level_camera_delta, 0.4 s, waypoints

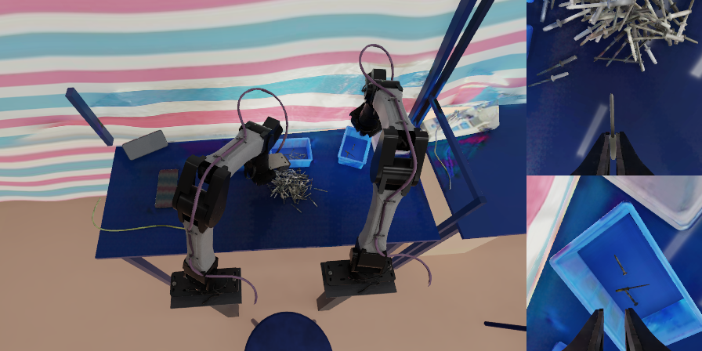R 313 860 636, 3 98 18, 57 13 -81, 13. L -32 889 464, 0 100 -3, 48 -2 -88, 4. Camera 973, -2 88 48, 100 2 0

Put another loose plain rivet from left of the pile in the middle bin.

R501500500501499500499 L500492502501500500496
